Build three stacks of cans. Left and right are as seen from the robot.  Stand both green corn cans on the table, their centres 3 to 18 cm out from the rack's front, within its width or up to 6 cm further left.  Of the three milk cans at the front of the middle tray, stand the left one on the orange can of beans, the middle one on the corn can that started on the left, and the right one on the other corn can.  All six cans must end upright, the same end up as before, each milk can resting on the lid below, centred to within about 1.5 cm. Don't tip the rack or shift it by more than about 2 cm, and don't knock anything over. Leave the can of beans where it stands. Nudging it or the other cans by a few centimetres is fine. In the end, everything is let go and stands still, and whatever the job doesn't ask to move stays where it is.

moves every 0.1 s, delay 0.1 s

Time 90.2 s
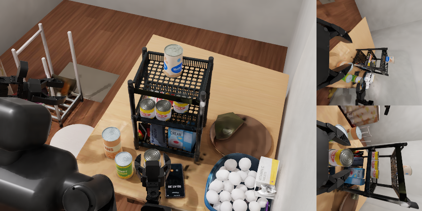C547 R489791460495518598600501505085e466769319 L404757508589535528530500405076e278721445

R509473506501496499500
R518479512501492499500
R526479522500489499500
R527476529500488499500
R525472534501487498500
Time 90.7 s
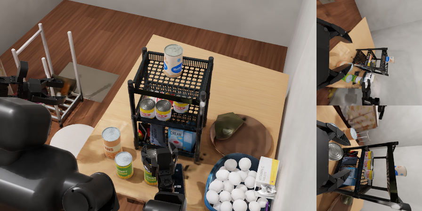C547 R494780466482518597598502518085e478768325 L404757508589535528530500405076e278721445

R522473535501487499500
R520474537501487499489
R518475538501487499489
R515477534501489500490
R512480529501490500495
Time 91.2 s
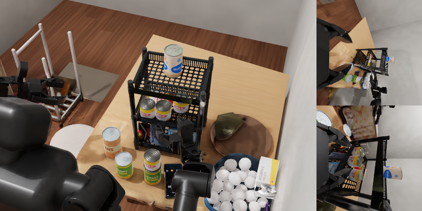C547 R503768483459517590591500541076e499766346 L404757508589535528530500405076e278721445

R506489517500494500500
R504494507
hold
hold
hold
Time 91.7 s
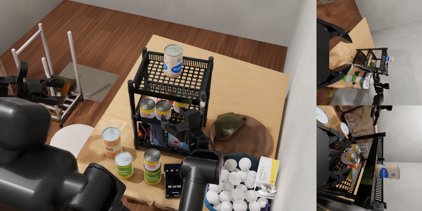C547 R506764489453517587588500547073e505763356 L404757508589535528530500405076e278721445

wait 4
R497503504
R495506508
R495508511
R495507512
R495507512
R495507511
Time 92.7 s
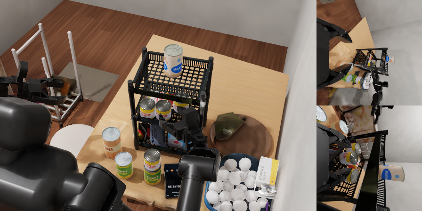C547 R503767493453518586588501548073e504765359 L404757508589535528530500405076e278721445

R495506511
R495506512
R494505512
R494505512
R494504512
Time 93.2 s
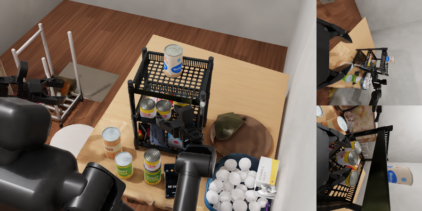C547 R501771499453518586588501548073e503766364 L404757508589535528530500405076e278721445

R494503513
R494502512
R495502511
R497501507500501500475
R499500503500501500475
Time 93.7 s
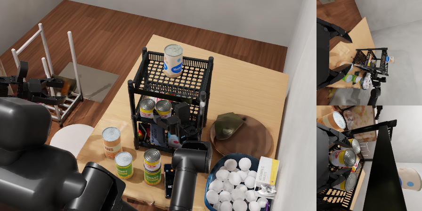C547 R498772504453517587588501548071e502768368 L404757508589535528530500405076e278721445

R500500501501501499480
R499499500501500499485
R499499500500500500485
R499500500500500500485
R500494500
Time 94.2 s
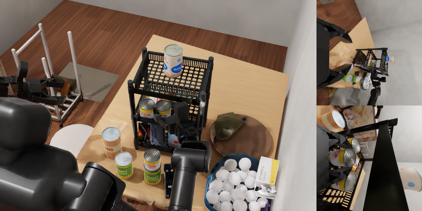C547 R498772505454518587588500547064e502768369 L404757508589535528530500405076e278721445

R500488500
R501480500
R501475501
R503475491501504500490
R505478481501507500490
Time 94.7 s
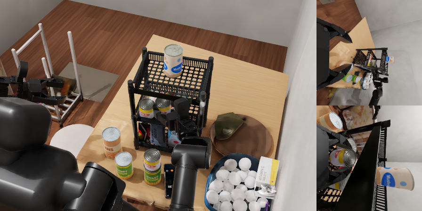C547 R498766504455518587589501546064e503767367 L404757508589535528530500405076e278721445

R504480470501510499490
R503478465500511499490
R499476462500511500490
R498475462501512499490
R493477463501512499490
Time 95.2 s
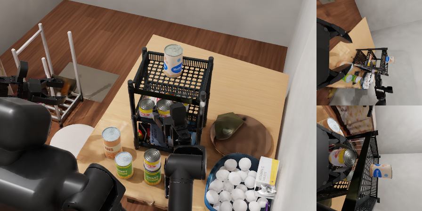C547 R499755489472518594596501528064e500767352 L404757508589535528530500405076e278721445

R489476464501511499490
R486478471501510499490
R486480477501509499490
R490488487501505500490
R497495495
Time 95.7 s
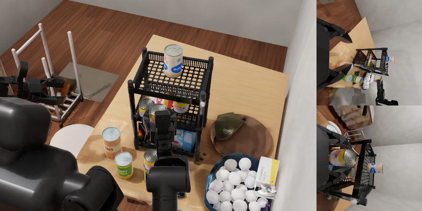C547 R494746475489517598599500511064e491770341 L404757508589535528530500405076e278721445

hold
hold
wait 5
R498504502e501499499
R494519504499501499490e497499493
R485540505497502499490e492498484
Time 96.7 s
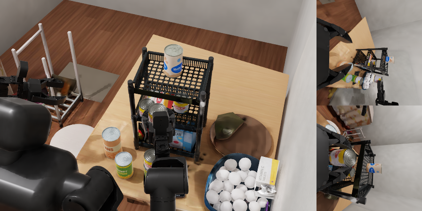C547 R493746474491516598600499509064e489771340 L404757508589535528530500405076e278721445

R472556503497502500490e486496476
R457564496497501500490e483494471
R445565486497499501490e481491468
R436557478498498502490e481488468
R437545473499497503490e483487471
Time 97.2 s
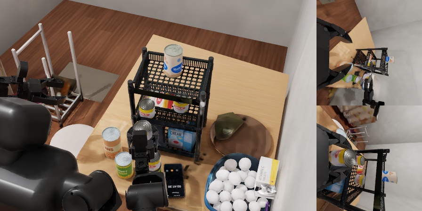C547 R477771472495518598600496506064e483768328 L404757508589535528530500405076e278721445

R445531473500497504490e486488476
R465518481500498503490e491491485
R483509491e497496494
R496503498
hold
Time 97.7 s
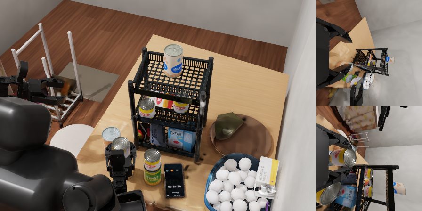C547 R458781464491517598600500509064e477764319 L404757508589535528530500405076e278721445

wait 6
R500505502
R500510503
R500512504
R500510504
R500506503
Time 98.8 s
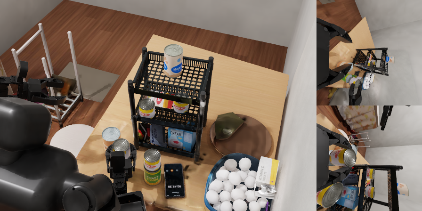C547 R459786465491518598600500509064e477765320 L404757508589535528530500405076e278721445

R500505502
R500506503
R500507503
R500506503
R500505503
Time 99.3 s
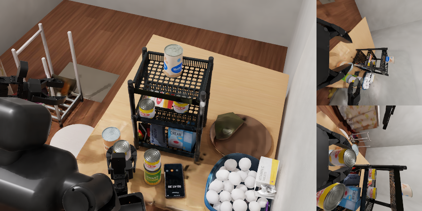C547 R459789466491518598600500509064e476767321 L404757508589535528530500405076e278721445

R500505503
R500504502
R500502501
R500502501
R500502502
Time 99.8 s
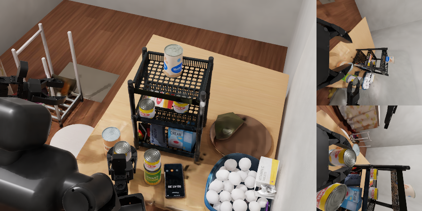C547 R459791466491518598600500509064e476768322 L404757508589535528530500405076e278721445

R499503502
R499503502
R500503502
R500503502
R500502501
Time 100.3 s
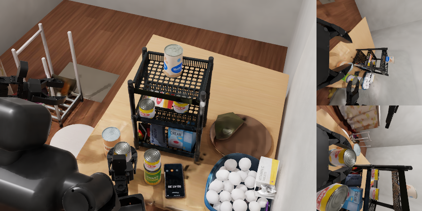C547 R459793467491518598600500509064e476768323 L404757508589535528530500405076e278721445

R499503501
R500503501
R499503501
R500503501
R499502501499500500521
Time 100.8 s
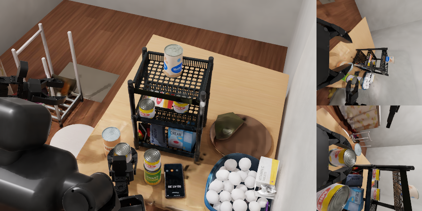C547 R459795467491518598600500509064e475769324 L404757508589535528530500405076e278721445

R500501501499500500521
R500500500500500500518
R500501500500500500508
R500502500
R500502500
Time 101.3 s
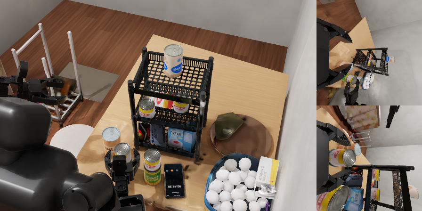C547 R459795468491518598600500509084e475769324 L404757508589535528530500405076e278721445

hold
hold
R500493500
R500484499
R500474499
R500471499
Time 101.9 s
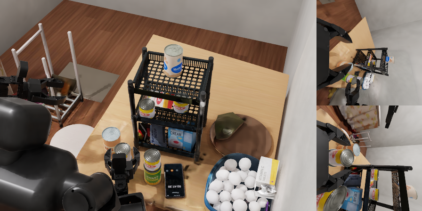C547 R459792468491518598600500509084e476768324 L404757508589535528530500405076e278721445

R511474501501496500500
R522479502501493500500
R533480506500492498500
R537478509500491499500
R538475516501490499500
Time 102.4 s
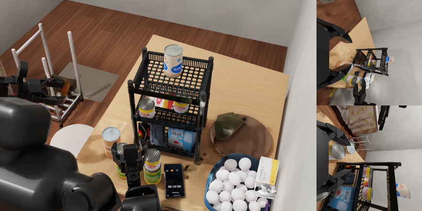C547 R466780469480518596598501520084e485764325 L404757508589535528530500405076e278721445

R537475520501490498500
R534475525501490498500
R532475528501490499500
R529475530501490499490
R526474532501490499490
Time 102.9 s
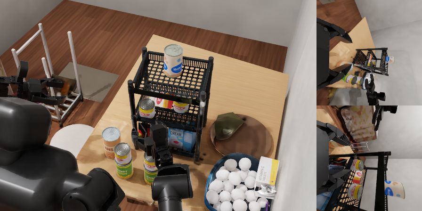C547 R482769480462518591592501539084e500760338 L404757508589535528530500405076e278721445

R520478529500491499492
R517480526500493500500
R509489515500496500500
R504496506
hold
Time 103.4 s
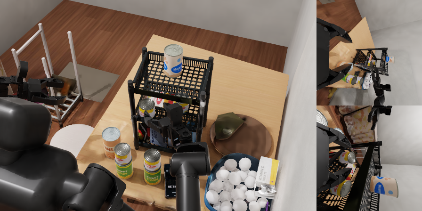C547 R490760491451518585587500550075e509757354 L404757508589535528530500405076e278721445

hold
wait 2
R498504503
R496507507
R495509509
R495509509
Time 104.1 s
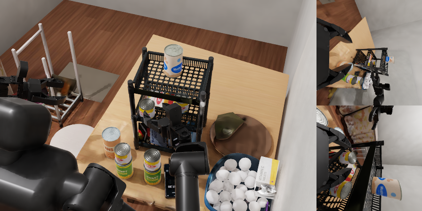C547 R488762493451518585586500550075e509758355 L404757508589535528530500405076e278721445

R495509508
R495509508
R496509509
R496509509
R495509510
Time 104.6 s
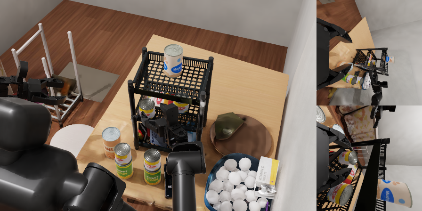C547 R486767497451518585586500550075e507761359 L404757508589535528530500405076e278721445

R494508510
R494507510
R494505511
R494504512
R494503512
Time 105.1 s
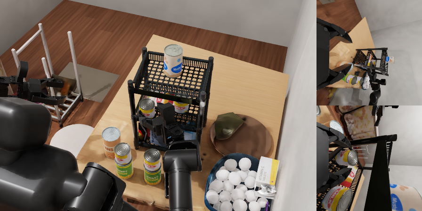C547 R483771502451518585586500550075e505764364 L404757508589535528530500405076e278721445

R494503511
R494503510
R497502506500501501474
R500501502500501501474
R500500500500500500478
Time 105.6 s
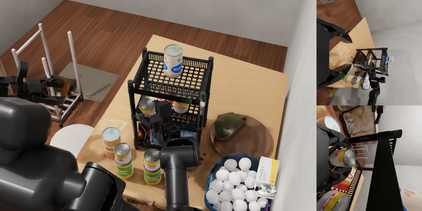C547 R481772506451518585587500550068e504766368 L404757508589535528530500405076e278721445

R500500500500500500484
R500500500500500500484
R500500500500500500484
R500494500
R500488500
R500480500
R500474501
